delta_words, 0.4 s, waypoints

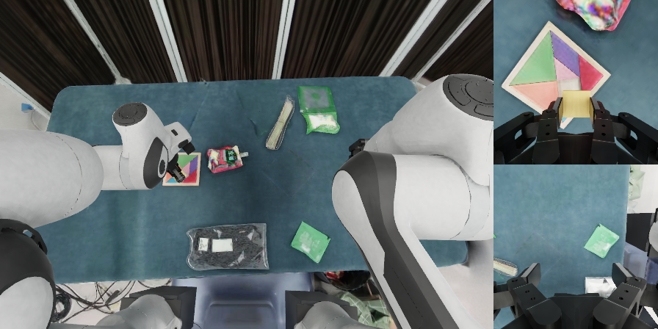R 232 550 160, -1 100 0, 0 0 -100, 85. L -217 789 272, 5 100 -5, 63 -7 -77, 31. Camera 851, 1 93 36, 100 -1 0

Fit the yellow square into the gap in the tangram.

L left 2 down 17 away 3 tipnear 1 ccw 5 tipright 1 close 31
